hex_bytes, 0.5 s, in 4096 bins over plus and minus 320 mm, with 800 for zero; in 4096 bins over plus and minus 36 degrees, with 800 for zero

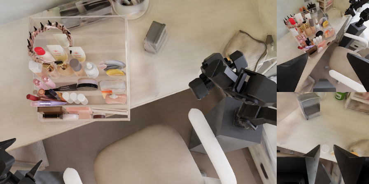R 222 1056 334, -29 76 58, 83 -11 55, 29. L -288 888 54, 47 63 61, 79 0 -61, 86. Camera 1179, 0 97 23, 100 0 0

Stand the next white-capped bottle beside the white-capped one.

8327E27EB82E7EC7CDA4C800800800800800800000
